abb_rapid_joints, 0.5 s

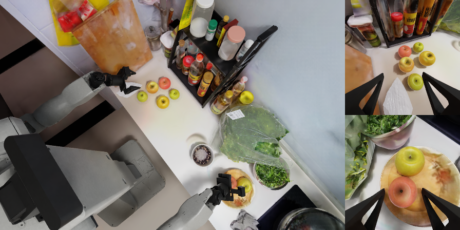R joints 13 -20 -4 108 -63 -38 -49, 507 -401 59, 59 -26 -76, -56 -82 -16, 84. L joints -29 27 16 -121 16 38 25, 445 347 153, 76 -29 -58, -36 -93 -1, 89. Camera 341 -112 1110, 14 18 -97, 79 -62 0
T_ROB_R: MoveAbsJ [13.1,-19.9,-4.2,107.6,-63.3,-37.8,-49.3], vmax, fine, tool0;
T_ROB_R: g_MoveTo 84.0;
T_ROB_L: MoveAbsJ [-29.4,27.0,15.6,-121.3,16.4,37.9,24.6], vmax, fine, tool0;
T_ROB_L: g_MoveTo 89.0;

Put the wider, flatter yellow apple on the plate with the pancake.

T_ROB_R: MoveAbsJ [16.9,-18.9,1.0,121.4,-63.5,-43.7,-54.4], vmax, fine, tool0;
T_ROB_R: g_MoveTo 90.0;
T_ROB_L: g_MoveTo 88.8;
